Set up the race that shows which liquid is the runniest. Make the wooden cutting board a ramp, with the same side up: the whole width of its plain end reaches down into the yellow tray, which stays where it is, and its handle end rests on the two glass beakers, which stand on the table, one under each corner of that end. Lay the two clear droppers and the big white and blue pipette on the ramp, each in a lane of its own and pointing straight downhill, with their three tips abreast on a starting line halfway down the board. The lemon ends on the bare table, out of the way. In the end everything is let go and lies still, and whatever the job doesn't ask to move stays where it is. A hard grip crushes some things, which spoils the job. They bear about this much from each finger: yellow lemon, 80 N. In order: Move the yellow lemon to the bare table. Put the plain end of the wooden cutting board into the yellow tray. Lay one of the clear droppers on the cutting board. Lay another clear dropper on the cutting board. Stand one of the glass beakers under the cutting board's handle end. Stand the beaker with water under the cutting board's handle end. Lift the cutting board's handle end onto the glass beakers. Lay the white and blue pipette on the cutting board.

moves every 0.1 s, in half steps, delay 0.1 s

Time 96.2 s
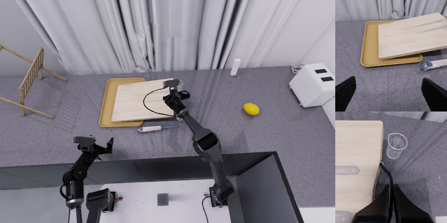C559 R512718409511574566599484501006 L418699334511550586599501487099

R554484517510496503494
R536486513508496502494
R527490513508496502494
R522496510507496503494
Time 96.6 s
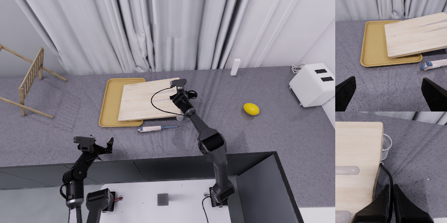C559 R521718410512573567599483502006 L418699334511550586599501487099

R520502509507496503494
R522504510507496503494
R516502508505498503494
R514502509505498503494
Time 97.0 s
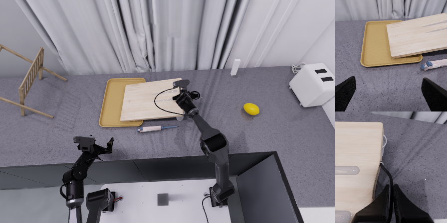C559 R524719410511573568599484502006 L418699334511550586599501487099

R512502508505498503494
R514504509505498503494
R514504509
R514506509
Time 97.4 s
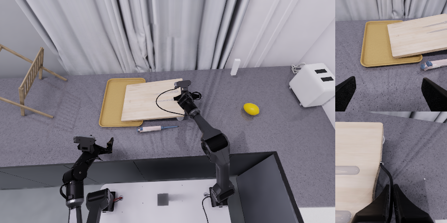C559 R525720410510573568599485502006 L418699334511550586599501487099

R514510509
R510508507
R507508508
R505508507
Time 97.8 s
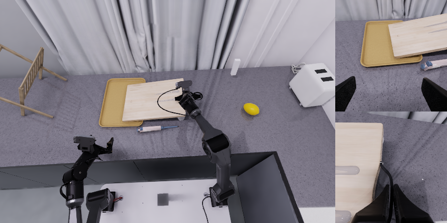C559 R527720410510572569599485502006 L418699334511550586599501487099

R505508509
R505508509
R505508507
R504508506
R503508504
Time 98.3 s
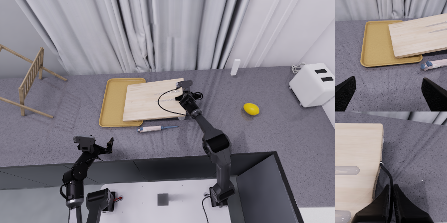C559 R527720411509571570599485502006 L418699334511550586599501487099

R501508503
R500506500
R500506500
R498506499
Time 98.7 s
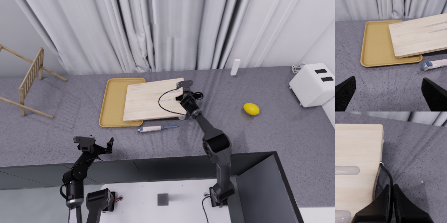C559 R527720412509571570599485503006 L418699334511550586599501487099

R500506500
R500506500
R500504500
R500504500
R500504500
R500504500
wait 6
R500502500500500500514
R500502500500500500514
R495462493498496495510
R484426483494488488500
R457436469492476480500
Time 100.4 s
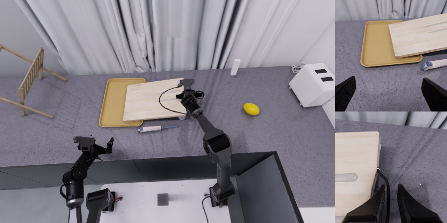C559 R528716413509569572599487500019 L418699334511550586599501487099

R434464453487464476500
R418496445485456471505
R412512443483454470505
R415512442486454469500
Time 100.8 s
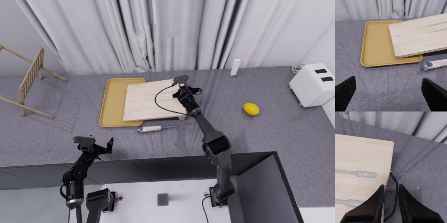C559 R520707409504570571596478516022 L418699334511550586599501487099

R418512439488454470500
R421512438488452470505
R423516434488452470505
R426522432489452468505
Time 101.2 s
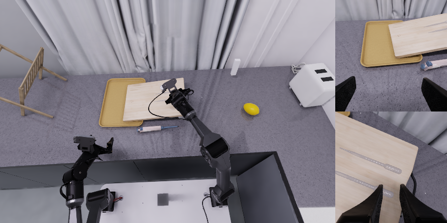C559 R508706402497572570586466538027 L418699334511550586599501487099

R427524430489452468500
R430524429489452468500
R433524428489452468500
R434524424491452469500
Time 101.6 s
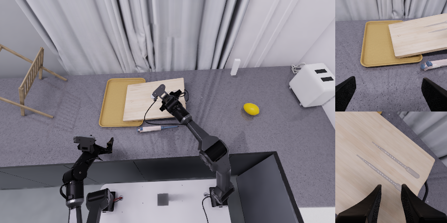C559 R497705394491574567569457558030 L418699334511550586599501487099

R435524422491452469500
R439524420492450470507
R441524419492450470507
R444526418492450470505
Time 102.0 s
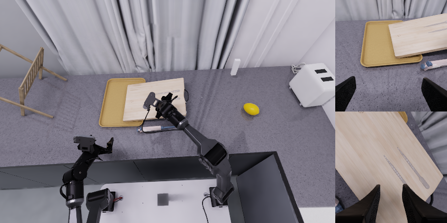C559 R488705385484575564548449572035 L418699334511550586599501487099

R446526419493450468500
R448532418493452468500
R450534414493452468500
R454552411490454466505
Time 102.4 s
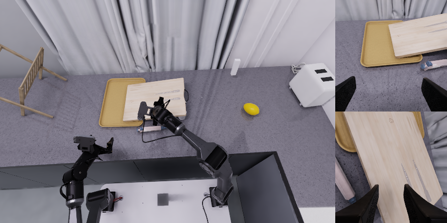C559 R479705375479577560522444580039 L418699334511550586599501487099

R459564414486458464505
R471562431486470469500
R486570447484482473500
R493580459481490475500
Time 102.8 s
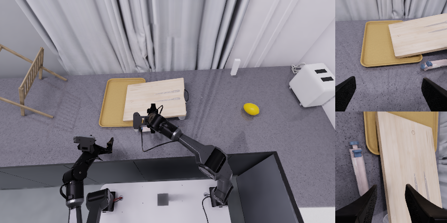C559 R473707365477580555502444583043 L418699334511550586599501487099

R497586465481494475500
R499584466481496475500
R499576466482496478500
R499568469483496481500
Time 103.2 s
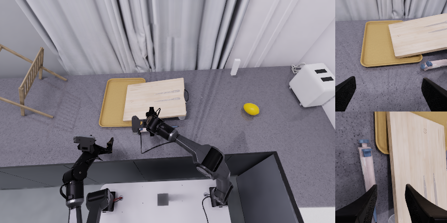C559 R473713363482584551498448585043 L418699334511550586599501487099

R501562470484496481500
R503560470484496481500
R501560470484496481500
R501560470484496481500
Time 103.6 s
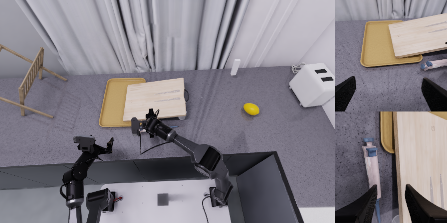C559 R473717363485586549497450586043 L418699334511550586599501487099

R501554470486496482500
R502546472487496485500
R502540472489496486500
R504538473489494486500
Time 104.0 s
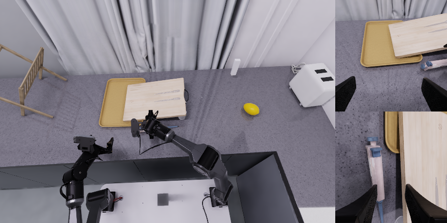C559 R472719362487587548497451587043 L418699334511550586599501487099

R504538473489494486500
R503538475489494486500
R504534478490496489500
R503524484493496492500
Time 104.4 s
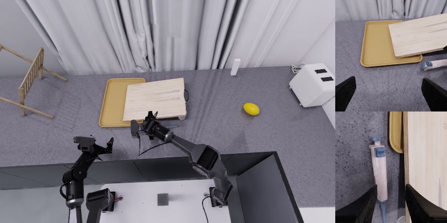C559 R472721360489588546495453588043 L418699334511550586599501487099

R504514491495498496500
R502506496
hold
hold
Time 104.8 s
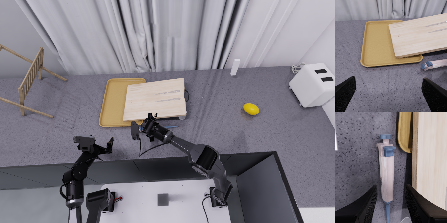C559 R473724359490590544493456589043 L418699334511550586599501487099

hold
R504518506497502492500
R505534513493504488500
R505538518492506485500
R503522517494504490500
R504514515496504494500
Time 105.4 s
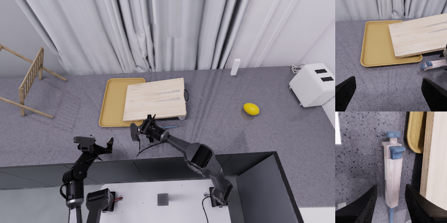C559 R473730359498592539490461591043 L418699334511550586599501487099

R506508516
R505506518
R506502516
R504500515502504501500
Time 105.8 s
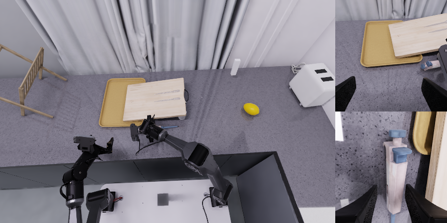C559 R473733360501593537490463592043 L418699334511550586599501487099

R503502517
R502504519502504501500
R501504521
R500498518
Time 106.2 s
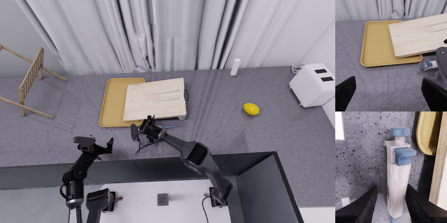C559 R474736360502593537490464593043 L418699334511550586599501487099

R501492516
R502492514
R502492514
R502492514
R502492514
R501492512502502501495
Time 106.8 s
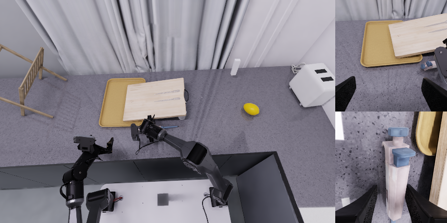C559 R474736361502593537490464593043 L418699334511550586599501487099

R501492507502502501495
R501494503500500500490
R503496499500500500490
R503496499500500500490
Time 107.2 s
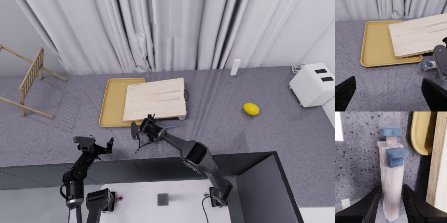C559 R473736363501593537491463592033 L418699334511550586599501487099

R503496499500500500490
R501496498500500500490
R501498498500500500490
R503498499500500500495
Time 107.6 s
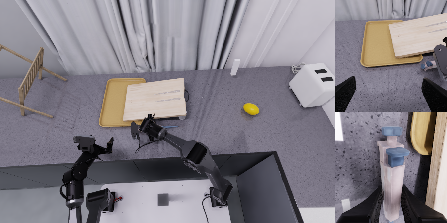C559 R473736363501593537491463592026 L418699334511550586599501487099

R501498498500500500495
R501498498500500500495
R503498499500500500505
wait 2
R502466496507500512500
R499432493517498524500
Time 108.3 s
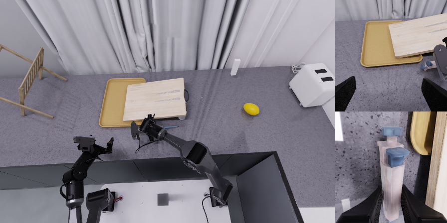C559 R474736362501593537491463592026 L418699334511550586599501487099

R496406494523496535500
R490394497527496542500
R497396505526502543500
R505400513522510542500
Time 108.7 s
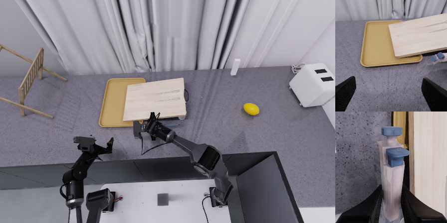C559 R475722361486588546497453588026 L418699334511550586599501487099

R517416528515522538500
R527428537508528535500
R532444544501534531500
R535454548495536529500
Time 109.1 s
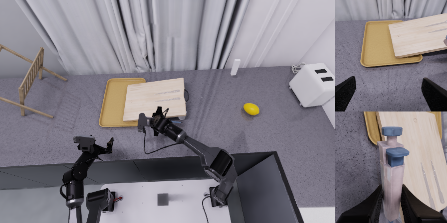C559 R481709364479581554517448584026 L418699334511550586599501487099

R533456547493538528500
R533456547492538527500
R515470534487558547500
R497486521481578564500
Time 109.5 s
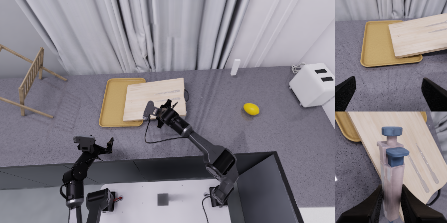C559 R489702371482581555542455579026 L418699334511550586599501487099

R482498514477592576500
R479500512477596580500
R478502514477598580500
R476502513477598580500
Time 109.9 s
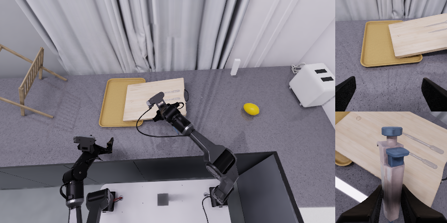C559 R491701371483582555587486547026 L418699334511550586599501487099

R476502513477598580500
R477502511477596580500
R477502511477596580500
R477502511477596580500
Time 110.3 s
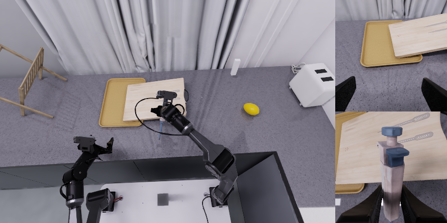C559 R491701371483582555596527490026 L418699334511550586599501487099

R499504526484580561500
R519506540490562544500
R532508549494548531500
R536510550496544527500
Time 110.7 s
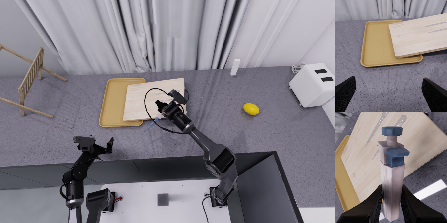C559 R494701373484582555569550447026 L418699334511550586599501487099

R537512547499542526500
R537514547499540526500
R538514545499540526500
R539510543500540527500
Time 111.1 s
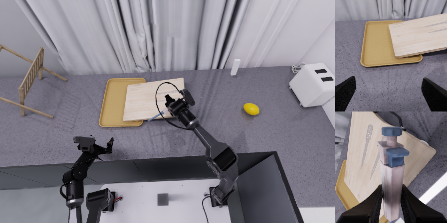C559 R503702378489582556546554430026 L418699334511550586599501487099

R540514541500540524500
R541518540498540523500
R523512531500526518500
R511524528497518510500
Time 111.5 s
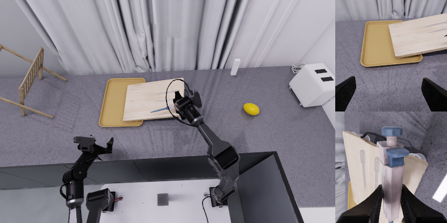C559 R512704382494583556522555420026 L418699334511550586599501487099

R502536523493514505500
R502542523492512503500
R498534519493508501500
R494528517496504500500
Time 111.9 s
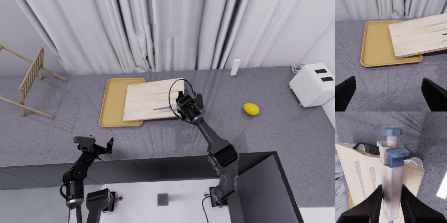C559 R515708384497585552513552416026 L418699334511550586599501487099

R490524517496502500500
R490526517494502499500
R490528517495502497500
R490526515495502497500
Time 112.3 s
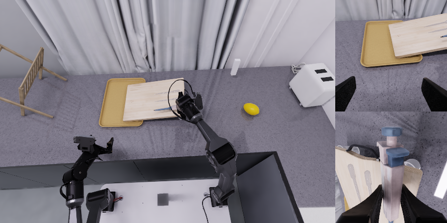C559 R515711384500587549512549413026 L418699334511550586599501487099

R491526514495502497500
R491522514
R489518513
R489512513
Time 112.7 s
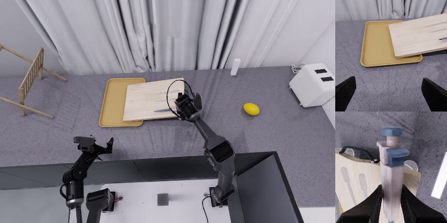C559 R515714384502589546511545412026 L418699334511550586599501487099

R489510513
R489510513
R489510513
R489510513
R490506511
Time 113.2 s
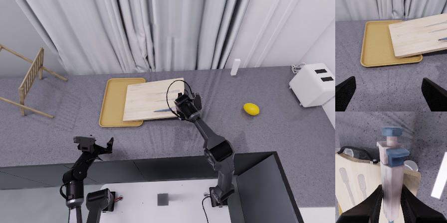C559 R515715384502589545511545411026 L418699334511550586599501487099

R493500510
R495496506
R498496504
hold
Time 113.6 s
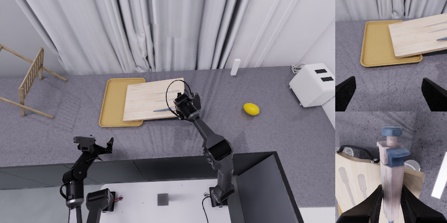C559 R514716385502589546511545412026 L418699334511550586599501487099

hold
hold
R500500500500500500514
hold
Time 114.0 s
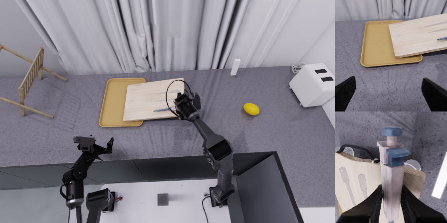C559 R514716386501589546511546412029 L418699334511550586599501487099

R500500500500500500496
R501502498498500499491
hold
hold
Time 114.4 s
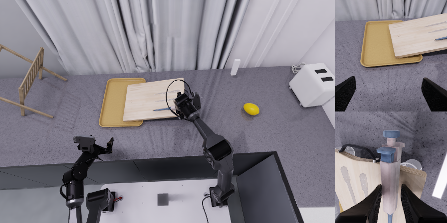C559 R514715386501589546511546412030 L418699334511550586599501487099

R501504498
R501504498
R501500498498500499514
R502498496498500499514
R498466477508494502506
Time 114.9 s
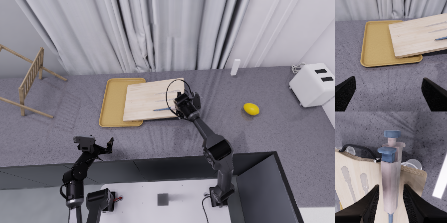C559 R514715386501589546511546412040 L418699334511550586599501487099

R494438457519488507500
R494416439526482510500
R493404432532480511500
R496412429534478512540
